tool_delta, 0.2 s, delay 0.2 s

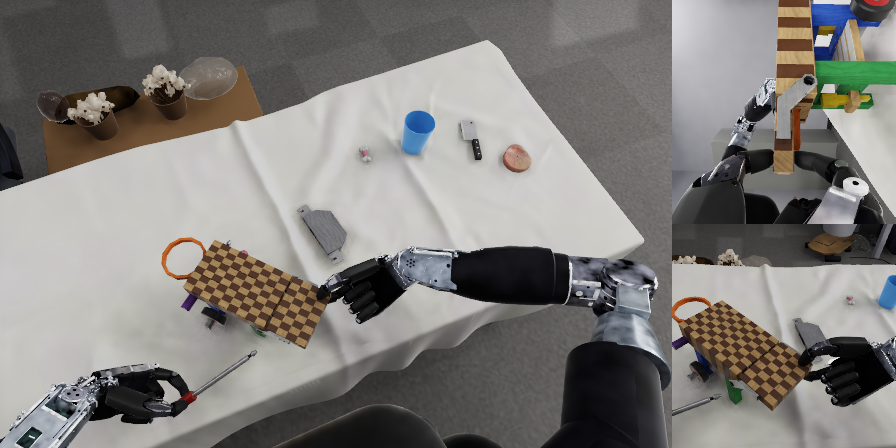R -19 645 197, -91 1 -41, 0 100 1, 15, tips 27 23 142, 16 60 140, 2 26 75, -14 30 76, -32 34 79. L -211 676 52, 97 19 -17, -5 81 59, 13, tips -16 30 139, -5 67 134, 6 33 70, 22 35 69, 39 39 70. Camera 764, 1 89 45, 100 -1 0

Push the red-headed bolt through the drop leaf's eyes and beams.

R500500500500500500485t500500500 L504475516504467456487t500500500r500500500
